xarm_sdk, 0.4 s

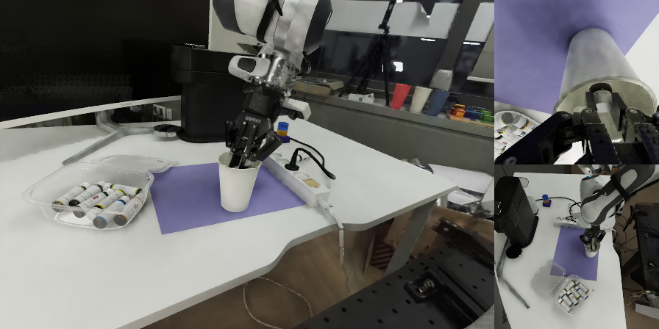R 440 28 94, -15 38 -91, -94 -35 1, 21. Camera 44 253 321, 77 -48 -43, -48 -87 11
arm.set_servo_cartesian([439.9, 28.3, 94.2, 179.5, 24.0, -69.8])
arm.set_gripper_position(205)

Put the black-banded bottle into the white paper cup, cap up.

arm.set_servo_cartesian([441.1, 28.3, 93.1, 179.6, 23.9, -69.7])
arm.set_gripper_position(2)
